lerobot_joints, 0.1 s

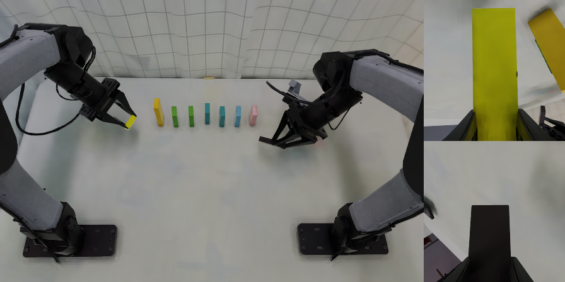R joints 8 94 59 -69 -41 -4, 210 -171 109, -26 63 -73, 1 -75 -66, 30. L joints -4 100 71 -72 36 -54, 264 192 118, -19 -58 -79, 82 -54 19, 31. Camera -91 4 738, 43 -2 -90, -1 -100 2
{"right_j1.pos": 7.7, "right_j2.pos": 93.9, "right_j3.pos": 59.0, "right_j4.pos": -68.7, "right_j5.pos": -41.3, "right_j6.pos": -3.9, "right_grip.pos": 30, "left_j1.pos": -4.3, "left_j2.pos": 100.2, "left_j3.pos": 71.3, "left_j4.pos": -71.6, "left_j5.pos": 35.9, "left_j6.pos": -53.7, "left_grip.pos": 31}

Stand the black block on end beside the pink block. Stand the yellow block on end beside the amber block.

{"right_j1.pos": 4.8, "right_j2.pos": 96.7, "right_j3.pos": 63.1, "right_j4.pos": -68.8, "right_j5.pos": -43.5, "right_j6.pos": 10.8, "right_grip.pos": 0, "left_j1.pos": -0.2, "left_j2.pos": 104.3, "left_j3.pos": 74.4, "left_j4.pos": -73.0, "left_j5.pos": 46.1, "left_j6.pos": -59.7, "left_grip.pos": 0}
